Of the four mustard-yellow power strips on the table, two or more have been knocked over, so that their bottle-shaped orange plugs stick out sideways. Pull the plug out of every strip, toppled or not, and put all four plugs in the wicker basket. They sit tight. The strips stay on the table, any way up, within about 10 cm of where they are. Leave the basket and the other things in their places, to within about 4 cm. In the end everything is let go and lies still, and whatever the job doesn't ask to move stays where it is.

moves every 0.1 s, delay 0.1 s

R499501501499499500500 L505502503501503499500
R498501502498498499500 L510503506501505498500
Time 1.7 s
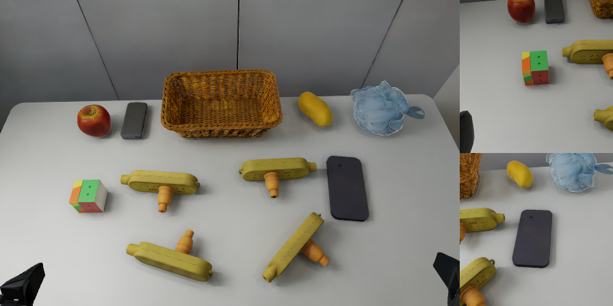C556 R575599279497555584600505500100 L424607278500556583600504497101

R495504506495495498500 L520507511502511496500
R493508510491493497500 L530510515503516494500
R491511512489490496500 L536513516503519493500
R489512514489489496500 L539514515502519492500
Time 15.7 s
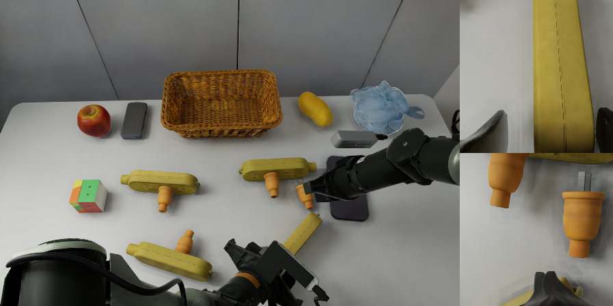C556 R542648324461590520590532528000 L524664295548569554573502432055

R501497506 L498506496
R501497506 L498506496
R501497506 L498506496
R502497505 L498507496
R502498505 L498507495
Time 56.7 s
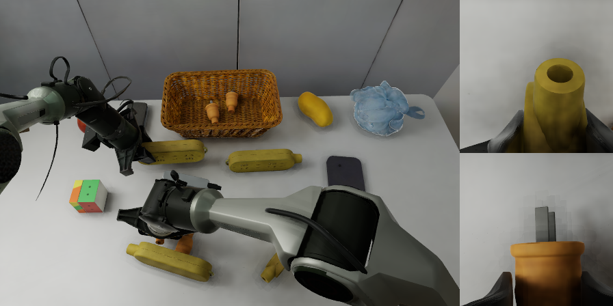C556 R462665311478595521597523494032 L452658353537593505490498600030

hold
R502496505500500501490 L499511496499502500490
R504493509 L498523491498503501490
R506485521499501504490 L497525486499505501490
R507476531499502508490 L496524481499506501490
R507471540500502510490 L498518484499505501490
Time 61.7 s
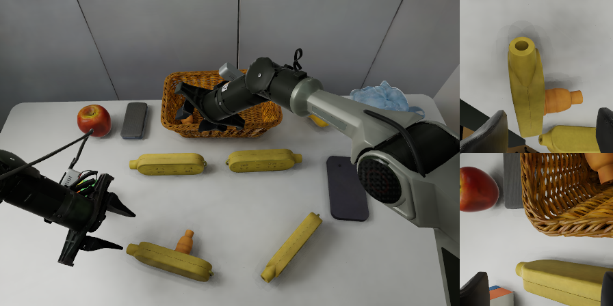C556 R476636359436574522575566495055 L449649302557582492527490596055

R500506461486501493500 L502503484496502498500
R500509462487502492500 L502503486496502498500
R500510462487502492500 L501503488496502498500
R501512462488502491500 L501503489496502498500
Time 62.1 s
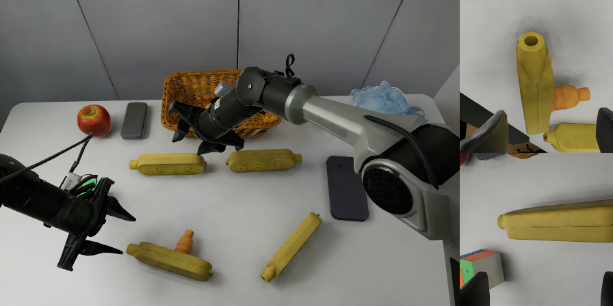C556 R476639345443582510580558485055 L449649301558581491528490596055

R501513462488502490500 L501503489496502498500
R501513463489502489500 L501503489496502499500
R502514463489502489500 L502503489496501499500
R502513463490502488500 L502503489496501499500
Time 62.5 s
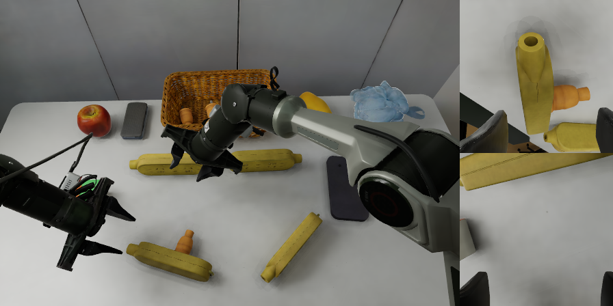C556 R476644332454589499586545477055 L449649301558581491528490596055

R503512463491502488500 L501503489496502499500
R503510462493502487500 L501503489496502499500
R503509463494502487500 L501503489496501499500
R503504475496502491500 L502503489496501499500
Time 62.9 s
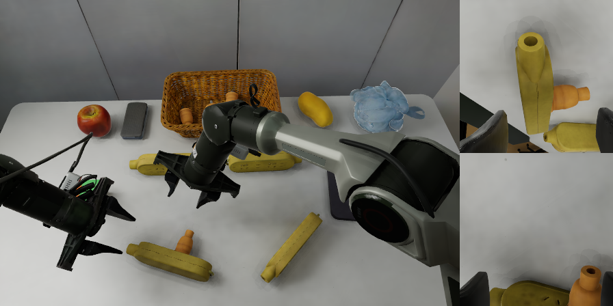C556 R476649319466594491591531473055 L449648301558581491528490596055

R504501479497502492500 L502503489496502499500
R504499481499502493500 L502503489496502499500
R503498481499501493500 L501503489496501499500
R503498485499501494500 L501503489496501499500
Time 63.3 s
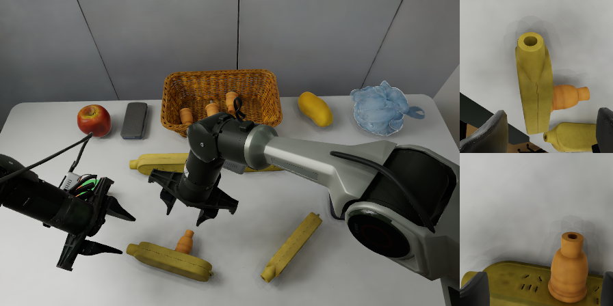C556 R476649311474596488593522472055 L449648301558581492528490596055

R503497488500501495500 L501503489496501499500
R503496491500502496500 L502504489496502499500
R503495492501501497500 L502504488496502499500
R503496492500501497500 L501503488496502499500
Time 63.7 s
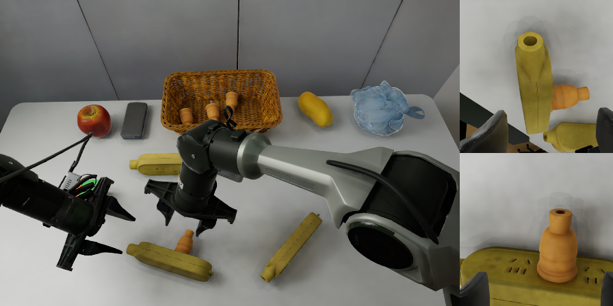C556 R477649307478597488594518472055 L449648301558581492528490595055

R503496493 L501504489495501499500
R503496493501501497500 L501504489495501499500
R503496493501501497500 L502503489496502499500
R502497496 L502503488496502499500
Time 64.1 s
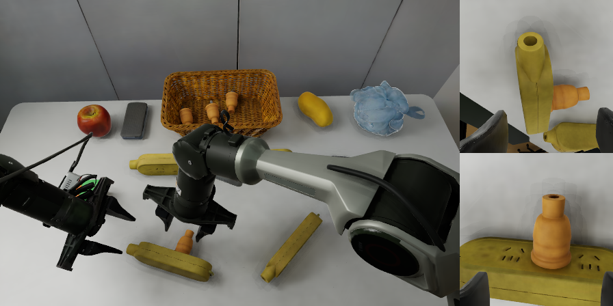C556 R477648304481597488595515472055 L449648301558581492528490595055

R502497499 L501504488496501498500
R502498501 L501504489496501499500
R502498502 L502503489496502499500
R502497502 L501503489496502499500
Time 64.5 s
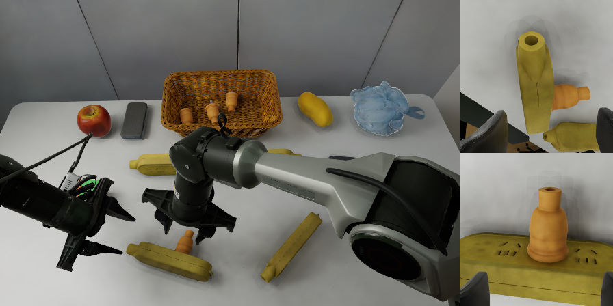C556 R477648303482598488595514472055 L449648301558581492528490596055

R502498502 L501503489496502499500
R502498502 L501503489496502499500
R502498502 L501503489496502499500
R502498502 L501503489496502499500
R502498502 L502503489496502499500
R502498502 L501503489496502499500
R501499501 L501503489496502499500
L501503489496502499500
L501503489496502499500
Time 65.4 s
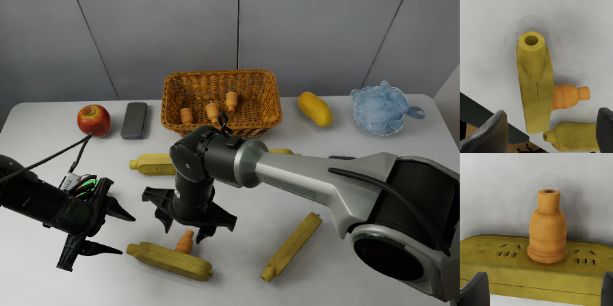C556 R477648304482598489595514471055 L449648301558581492528490596055

L501503489496502499500
L501503490496501499500
L501503492497501499500
L500503495
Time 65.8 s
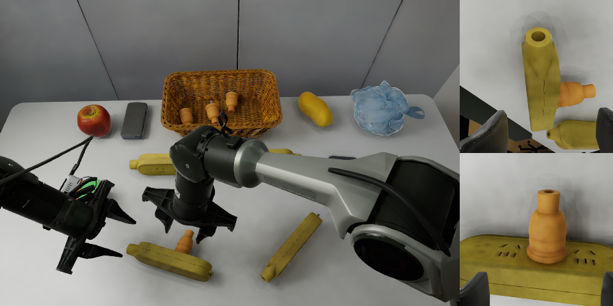C556 R477648304482598489595514471055 L450649299559580490528492596055

L500503497
L500502497
L499502497
L500502498
L500502498
L500502497
L500502497
R499507499 L503508497
R498514498 L506514496498499498500
R496525497 L510524495498498498500
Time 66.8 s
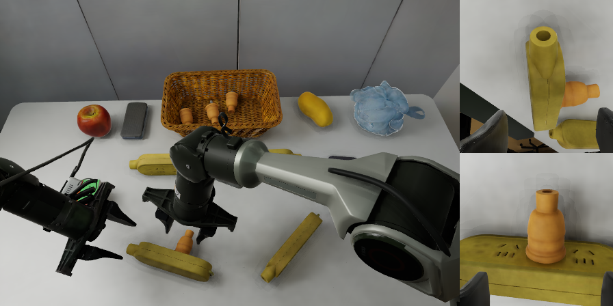C556 R478648303483598488595513471055 L450650298560579488528493596055

R494536497 L513531496498498498500
R493542496 L515534496
R493543495 L514534496500500501500
R493536495 L512529497501501503500
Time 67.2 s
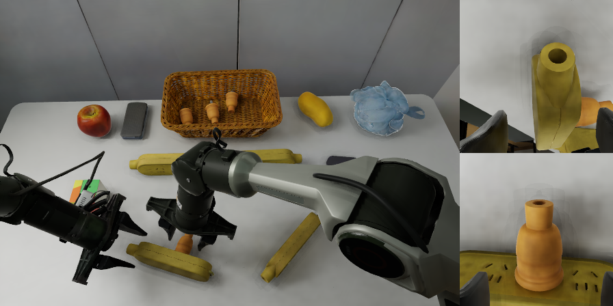C556 R478659302484598489595513471055 L455660296562578487527494596055

R492530496 L510525497501502503500
R493523497 L507519498501502503500
R495518497 L504515498
R496512497 L502510498
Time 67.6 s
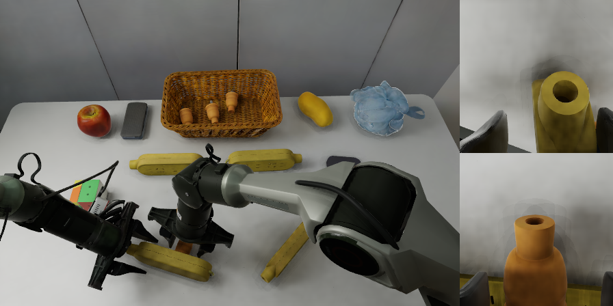C556 R477666302483598489595513471055 L458666296559579487529494596055

R496509497 L500507498
R497507497499500500460 L500505498499500501460
R497506497499500500460 L499504498499500501460
R497506498499500500460 L499504498499500501460
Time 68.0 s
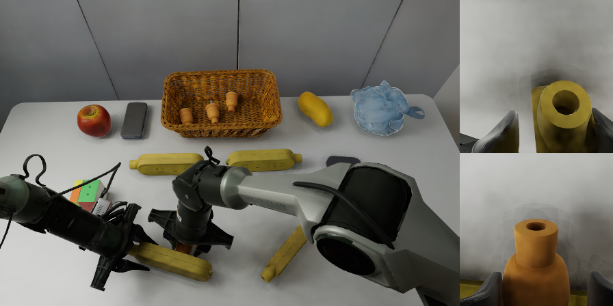C556 R476666302482598489595514471030 L458666296559579487529494596032

R498506498499500500471 L499504498500500502469
R498506498499500500471 L499504498500500502469
R498506498499500500471 L499504498499500501469
R498506498 L499504498
R498506498 L499504498
R499500504500501501490 L499500495499502501490
R500494511501501501490 L499497491499503500490
R503492519503502502490 L499497483498506500490
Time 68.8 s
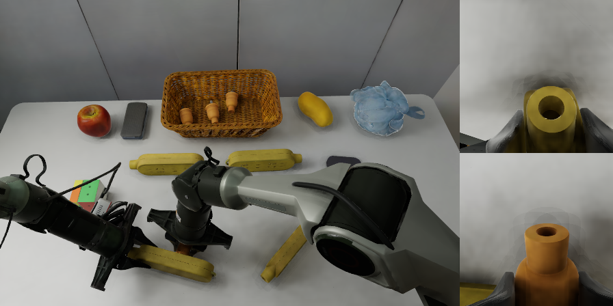C556 R476667302483598489595514471029 L458666296559580487529494596032

R504490526505503502490 L500496475496510499490
R507489534506504503490 L501496468495512498490
R510487540507505503490 L501496462494514498490
R511488541508505503490 L502497461494515497490
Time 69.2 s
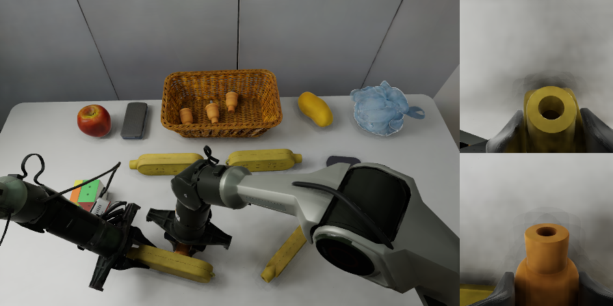C556 R475666302482598488594514470029 L458665296558580487530494595032

R512487545509506503490 L502497456493516497490
R514486549509506503490 L502497452492517497490
R515485552510506503490 L502497450491518496490
R515485555510507503490 L501497448491519496490
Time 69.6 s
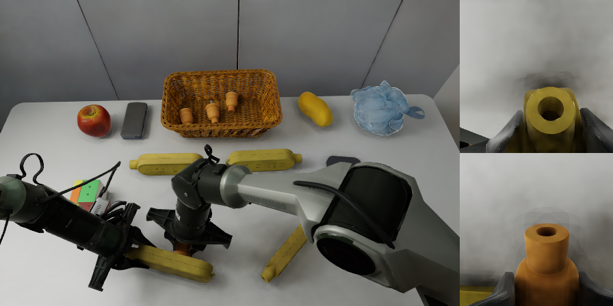C556 R476666303482598489595514471029 L458665294558580486531495595032

R514485553510507503490 L501498450492519496490
R504486532508504503490 L502497475495509497490
R498489515505501503490 L503497493498503498490
R497490513505501503490 L503497496
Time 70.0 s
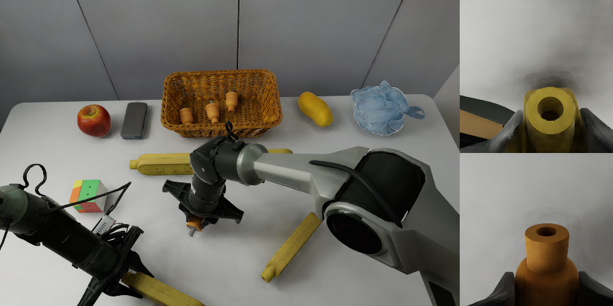C556 R481664316481598497592517465029 L457665282556578471545500589031

R498490514505501503490 L503497496
R499490513504501503490 L503497496
R498490510503500502490 L503497496
R498491509503500502490 L503497496
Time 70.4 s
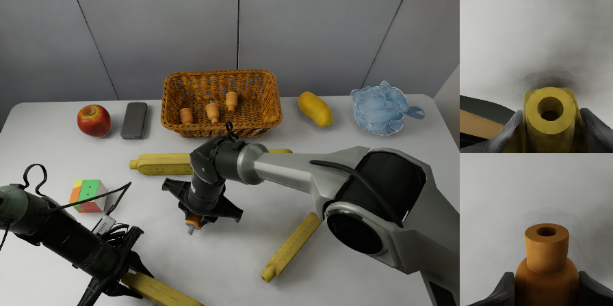C556 R481664318480598499592518465029 L458665281556577471546500589031

R498491508503501502490 L502498497
R499492507503501502490 L501499498
R498492507503500502490
R499492507503500502490
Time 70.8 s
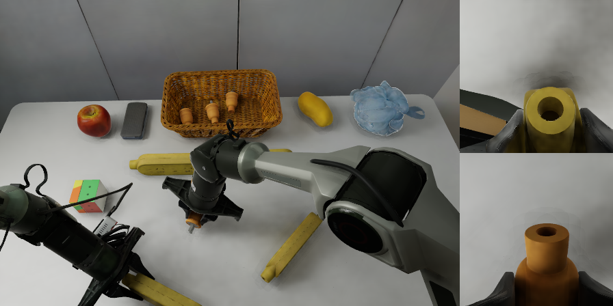C556 R481663318480598499592519465029 L458664280557576469547501588031

R499492507503500502490
R499492507503500502490
R499493507
R499493507
R499493506
R499493506
R499493506
R500493507
R500493507
R500494505
R500495504
R500496504
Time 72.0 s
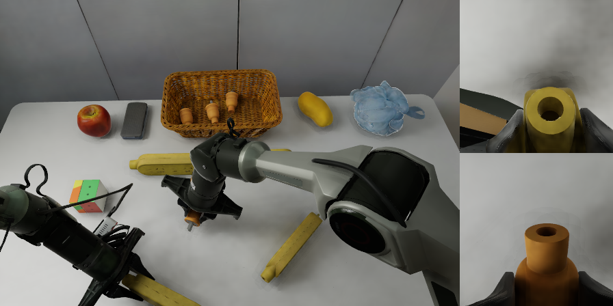C556 R480662319479598500592520465029 L458664280557576469547501588031

R500496504
R500496504
R500496503
R500496504
R500497503
R500498503
R500498502
R503497507502500500490
R505496511503500499490
R510489521507499498490
R513482529511498498490
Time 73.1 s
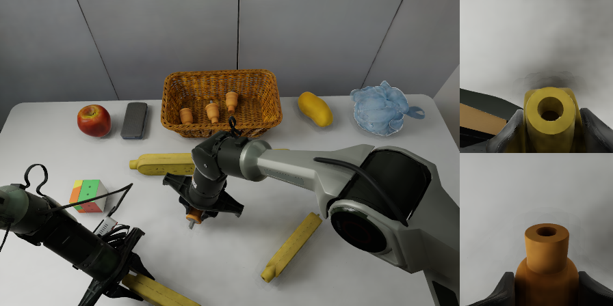C556 R483662322481598504592520467029 L458664281557576469547501588031

R514476534513497498490
R513472536514496498490
R513471536515496498490
R513471535515497498490
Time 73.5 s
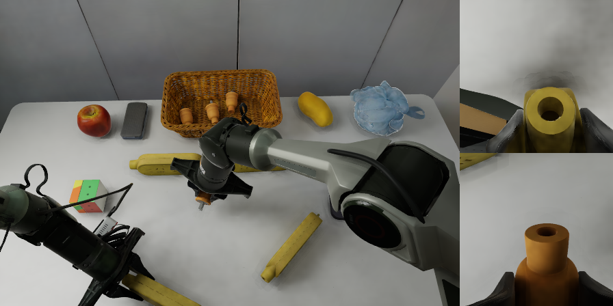C556 R487656332483597515594521473029 L458664281557576469547501588031

R513471535515497498490
R512470536515497498490
R512470537515497497490
R512470538515497497490
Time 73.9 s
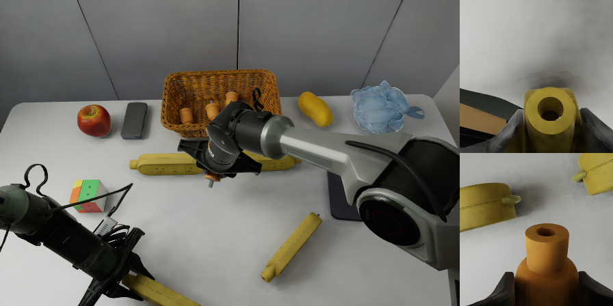C556 R491648342485595529596521480029 L458664281557576469547501588031

R513472538515498497490
R514473537515498496490
R514474538515498496490
R514474539515498496490
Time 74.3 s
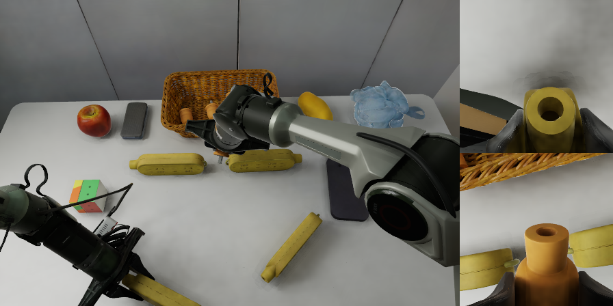C556 R496642353489590542597518486029 L458664281557576469547501588031

R514476541514499496490 L500498504505498500490
R514479542514499495490 L499496508509496501490
R514487542513499494490 L499499512510495501490
R515495541512499492490 L498503513509494502490
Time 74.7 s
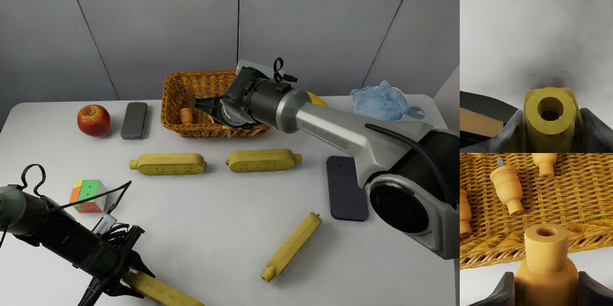C556 R501634366493583555598515490029 L458664282557578475545496589031

R515504540510499491490 L498505509505496502490
R515509539509499491490 L497506506502497502490
R514515536508498490490 L497504503
R513521534507498489490 L498503502
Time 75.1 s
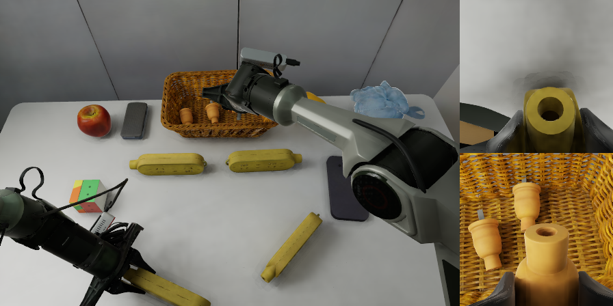C556 R506637379500578563599506492029 L458665284557579478543494590031

R511526530507497488490 L498502503501499501525
R509529527506496488490 L498502503501499502525
R507530523505496488490 L498502503501498501521
R505530521504495489490 L498502503
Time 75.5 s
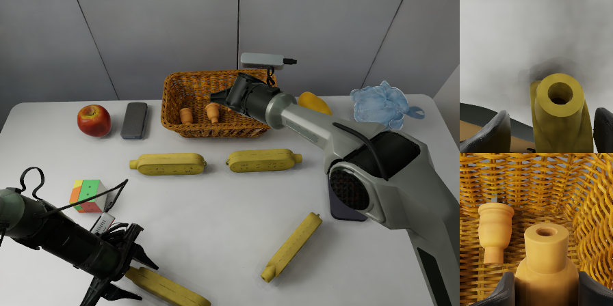C556 R510648387509574567600492496029 L458665284557579478543494590055

R504525517504496491490 L497501503
R504521514503496492490 L497500503
R503514511503497494490 L495497503501497500500
R502508509503498496490 L494494504501497500500
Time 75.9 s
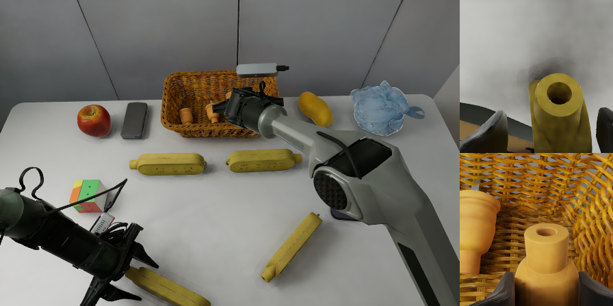C556 R512656391513571569599483499029 L458664284558578478542494590056

R501503506502499498519 L492490505501496499500
R499500505502499500519 L491487504501496499500
R499499504501499500516 L490485505501496499500
R499499503 L490484505501497499500
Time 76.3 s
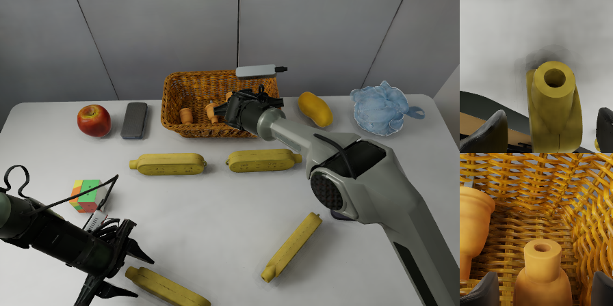C556 R512657392513570570598481500047 L456660285561577481538492592056

R500495502 L490484506
R500491500 L490484507502498500500
R500480498 L490485507
R500469495501501499500 L490485507
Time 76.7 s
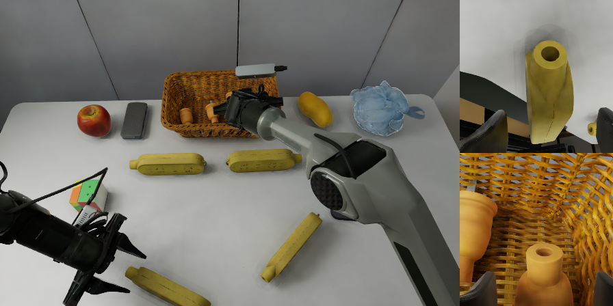C556 R511655392512570570598482501048 L454655286563575481537492592056

R499462493 L490484507502500501500
R499460491 L489484507503500501500
R498462490501500499500 L489485506503501502500
R498463490 L490486506503501503500
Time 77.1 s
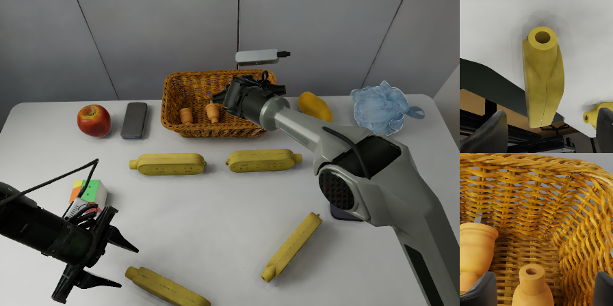C556 R511643391513568572598482500048 L451649287563575482538490592056

R498464490 L490487506503501503500
R498465490500500500500 L491488506503500503500
R498475492 L493493505502500503500
R498477493 L494495505502500503500
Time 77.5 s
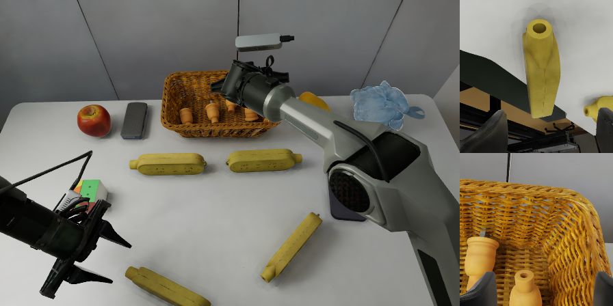C556 R511631388514568572598481499048 L449645288562576481541490591056

R498478493501500500500 L494496505502500502500
R498478493 L495496505503499502500
R497481495 L496497505503499502500
R498485495 L496497505502499502500
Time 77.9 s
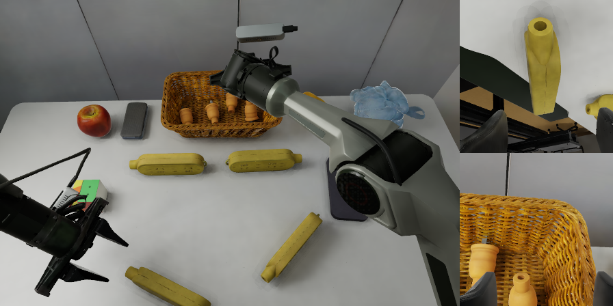C556 R511626387514567573598482499048 L448644288561577480542490590056

R498487496 L496498505502499502500
R497486496 L496498505502499502500
R497485496501499501500 L496498505503499502500
R497486497 L496498505503499502500
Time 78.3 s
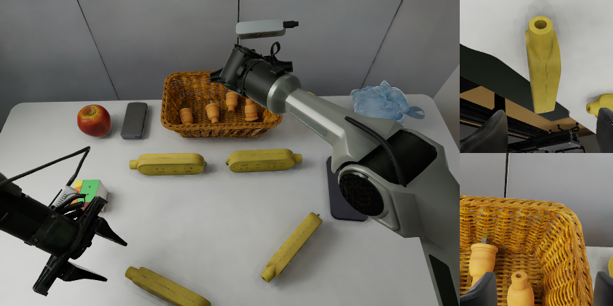C556 R511624386514568572598481499048 L448643288561577480542490590056

R497487497 L496498505503499502500
R497490496 L496499505502499502500
R497492496 L497499505502499502500
R498494497 L497500505502498502500
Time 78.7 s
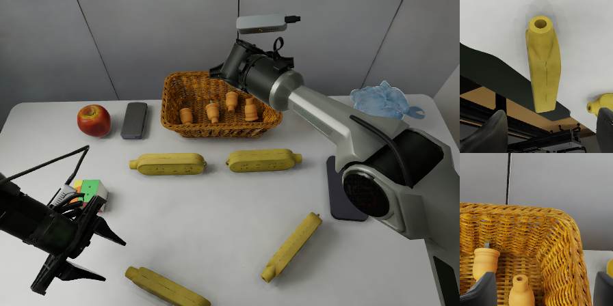C556 R511621386513567573598482499048 L448643288560577480543490590056

R498495498 L498500505502498502500
R498496498 L498500505503498502500
R498496498 L498500505503499501500
R498496498 L498501505503499501500
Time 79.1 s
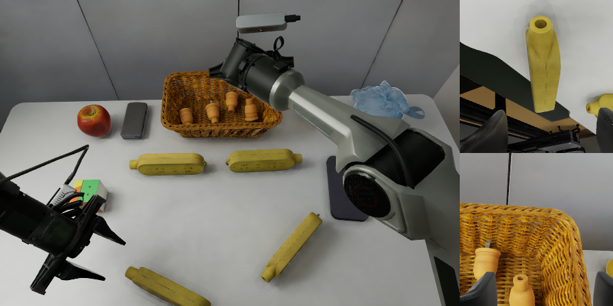C556 R511621386513567573598482499048 L447642288560577480542490590056

R498496498 L498501504502499501500
R498496498 L498501504
R498496498 L498501504502499501500
R498496499 L498501505502499501500
R498496499 L498501505502499502500
R498496499 L498501505502499502500
R498496499 L498501504502499501500
R498496499 L498501504502499501500
R499496499 L498501504502499501500
R499497499 L498501504502499501500
R499497500 L498501504502499501500
R499498500 L498501504502499501500
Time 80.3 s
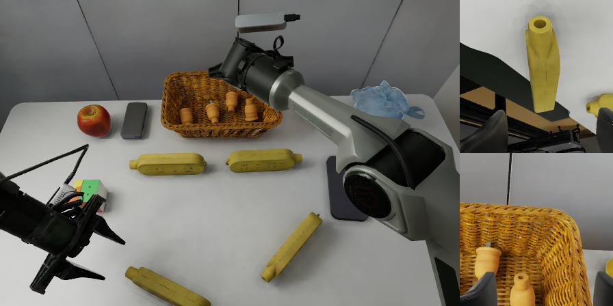C556 R511620386513567573598482499048 L447642288560578480543490590056

R499498500 L498501504502499501500
R499498500 L498501504502499501500
R499498499 L498501504502499501500
L498501504
L498501504
L499501503
L499501502
L499501502
L499501502
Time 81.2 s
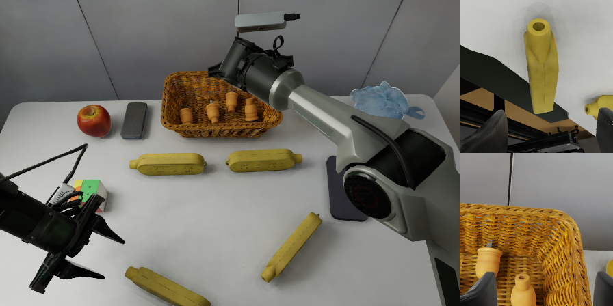C556 R510620386513567573598482499048 L447642289560578481542490590056

L500501502
L500501502
hold
hold
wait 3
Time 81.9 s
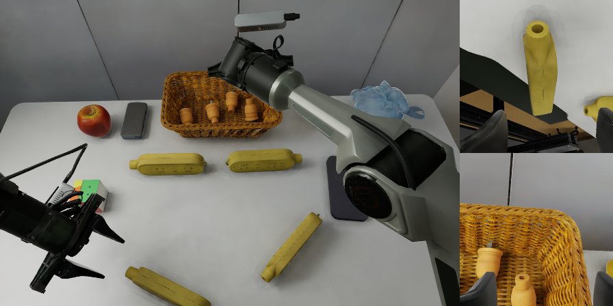C556 R510620385513567573598482499048 L447643289559578481542490590056

hold
hold
hold
hold
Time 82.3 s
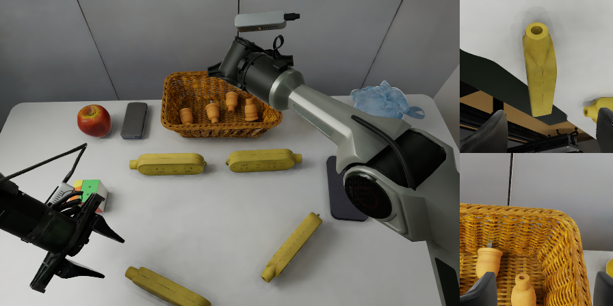C556 R510620385513567573598482499048 L447643289559578482542490590056

hold
hold
hold
hold
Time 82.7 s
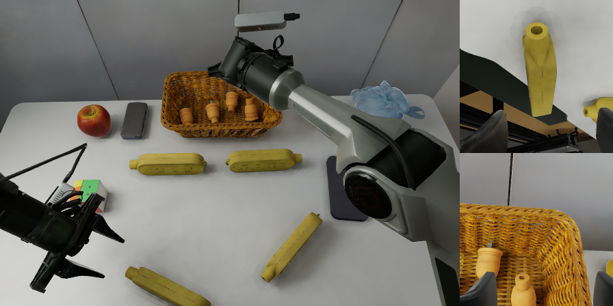C556 R510620385513567573598482499048 L447643289559578482542490590056

done
